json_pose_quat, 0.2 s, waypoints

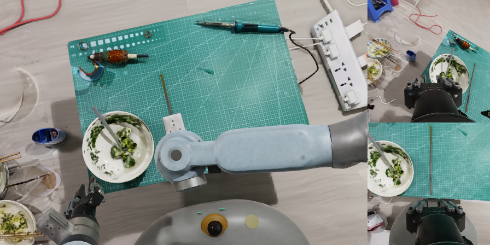R 312 43 104, -10 0 -100, 8 -100 -1, 27. L 315 277 131, 46 5 -89, 49 -85 20, 33. Camera 347 39 1149, 7 -1 -100, -18 -98 0
{"right": {"position": [0.312, 0.043, 0.104], "rotation": [0.002, -0.998, -0.040, 0.048], "gripper": 0.027}, "left": {"position": [0.315, 0.277, 0.131], "rotation": [0.041, 0.932, 0.274, 0.235], "gripper": 0.033}}

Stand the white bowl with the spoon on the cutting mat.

{"done": true}
